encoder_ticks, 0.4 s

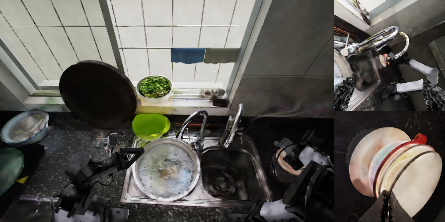R joints -39 83 49 -25 9 -74, 253 -552 102, 29 -45 -84, 45 -72 54, 5. L joints -13 19 25 -8 46 -61, 166 145 297, 51 -86 -3, -39 -26 88, 94. Camera -110 24 832, 67 4 -74, 4 -100 -2
1603,2992,2607,1765,2152,1203,5,1904,2261,2335,1953,2568,1353,94

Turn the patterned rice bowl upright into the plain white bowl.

1603,2992,2606,1767,2137,1199,0,1904,2261,2335,1953,2568,1353,94
